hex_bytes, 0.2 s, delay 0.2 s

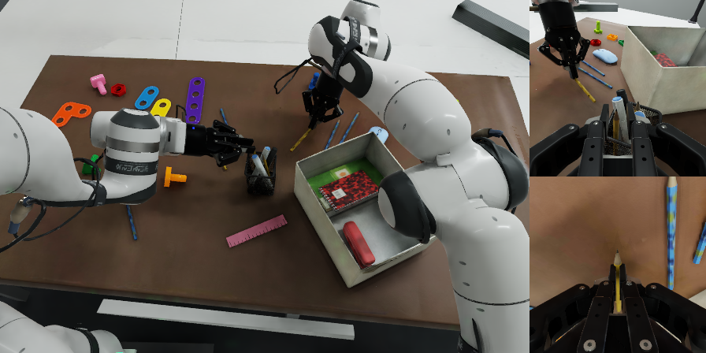R 125 809 655, -29 92 -29, 77 4 -64, 6. L -54 704 505, 91 39 14, 20 -10 -97, 23. Camera 847, -2 86 51, 100 2 0

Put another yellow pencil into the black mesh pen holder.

7877C06D5892854651FFD8537EF72E83D7CB78ABB2
